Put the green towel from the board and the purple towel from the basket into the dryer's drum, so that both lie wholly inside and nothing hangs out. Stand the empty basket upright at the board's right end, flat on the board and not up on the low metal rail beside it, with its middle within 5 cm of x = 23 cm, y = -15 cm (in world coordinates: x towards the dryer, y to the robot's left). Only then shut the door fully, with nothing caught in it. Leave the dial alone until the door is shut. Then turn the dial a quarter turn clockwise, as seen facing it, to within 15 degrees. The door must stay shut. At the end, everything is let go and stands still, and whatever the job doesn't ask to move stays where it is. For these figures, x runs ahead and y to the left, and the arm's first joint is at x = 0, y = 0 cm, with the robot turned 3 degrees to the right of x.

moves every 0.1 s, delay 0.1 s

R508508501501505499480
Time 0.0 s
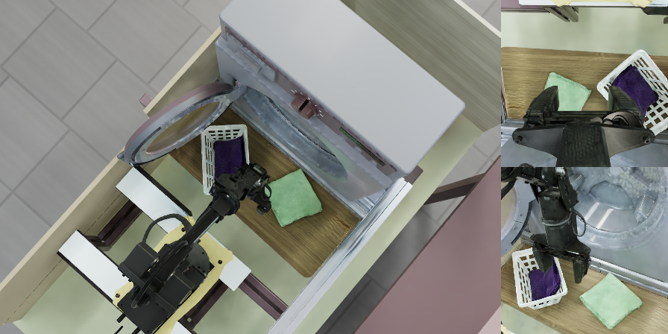C583 R498814271498599484424509565056

R516517501503512499480
R522524501503516500489
R526527500503517500500
R517519499501512501500
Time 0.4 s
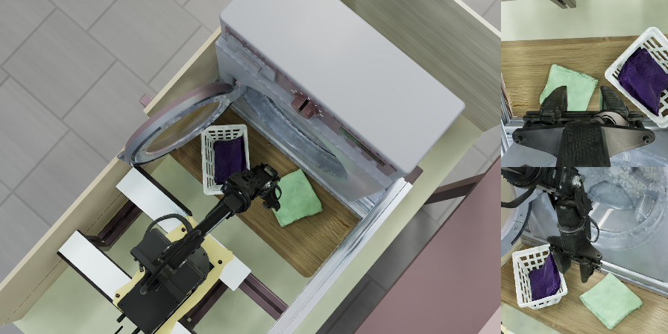C583 R504820273500600490432508573037

R516519498501512501500
R522524501503515499500
R519521499502513500500
R517524498502511501500
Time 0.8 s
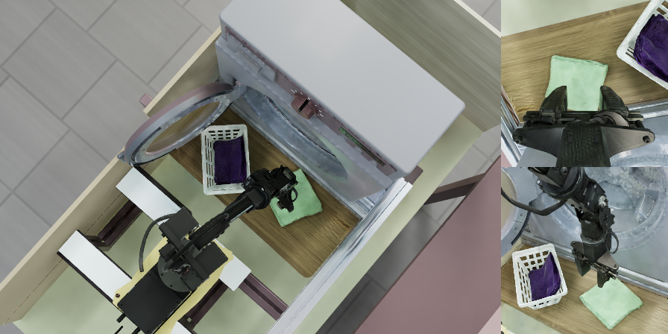C583 R512828275500600494445505583037

R519529500503512500500
R515527498501511501500
R509528497500507501500
R505529497501504501500
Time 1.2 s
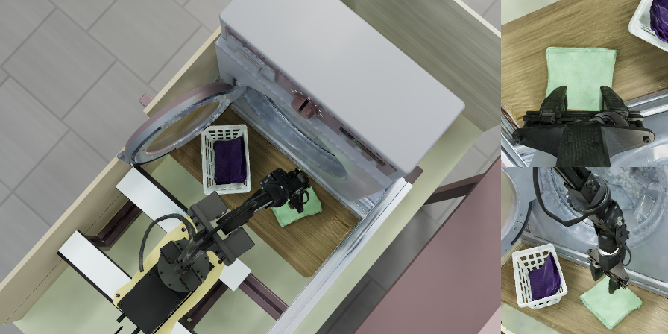C583 R518837276501600497455503589037

R502527496500504502500
R501522495499503501500
R500519496
R499516496
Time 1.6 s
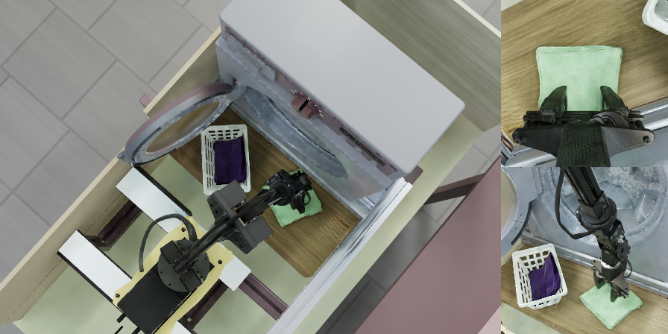C583 R520847277501600499458501591037

R499513497
R500508497
R500507496
R500508497
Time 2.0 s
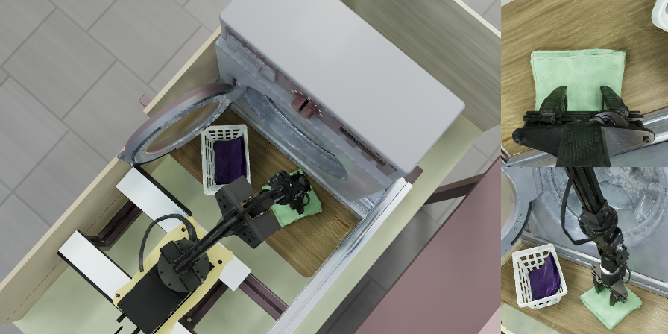C583 R520851277501600499458501591037

R500509497
R500509496
R500509497
R499509497
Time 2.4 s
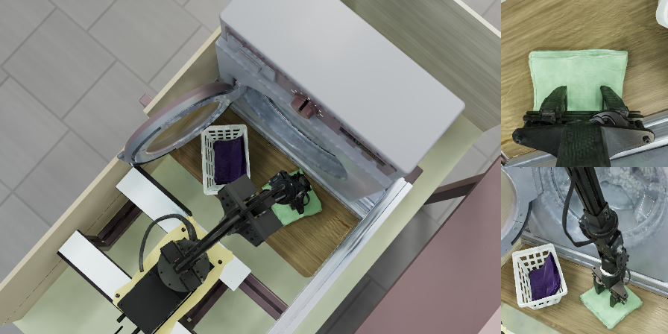C583 R520852277501600499458501591037

R499508496
R499508496
R500508497
R500508497
R500508496
R500508496
R499508497
R499508497
R500508496
R500508496
R499508497
R499508497
R500508496
R500502498500501501464
R500496500500501501464
R499498498499501501477
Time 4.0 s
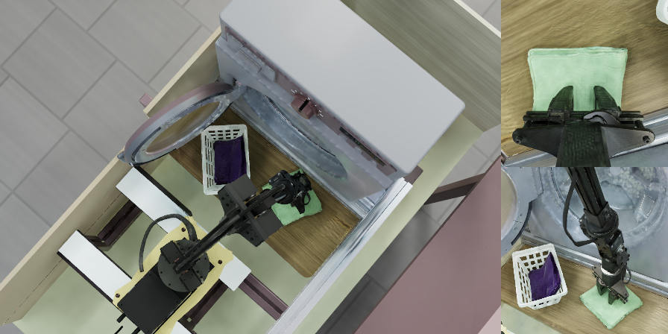C583 R520852277501600499459501591014

R498500499
hold
R498501499
R498487499501500499500
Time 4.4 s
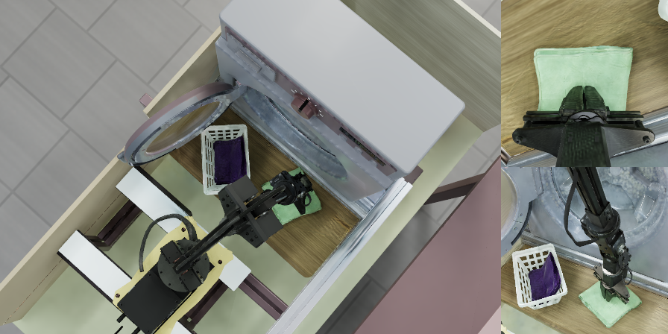C583 R520851277501600499459501591004

R498473499502498497497
R496458501505495492497
R494450503508493488497
R492455502508493489497
